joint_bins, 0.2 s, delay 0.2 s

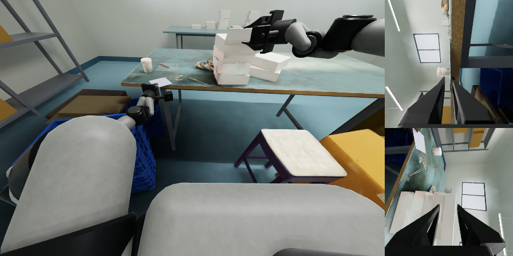R joints -81 68 -63 -102 2 -16 -7, 593 -132 234, 75 64 -17, 13 10 99, 37. L joints -14 55 -21 -117 -39 22 1, 651 249 5, 99 -11 0, 0 1 -100, 14. Torso joints 320. Base. Camera 64 62 304, 69 -1 -73, 0 -100 2

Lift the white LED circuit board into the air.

133 128 130 133 124 110 130 78 128 129 128 125 130 128 126 0 128 128 128 128
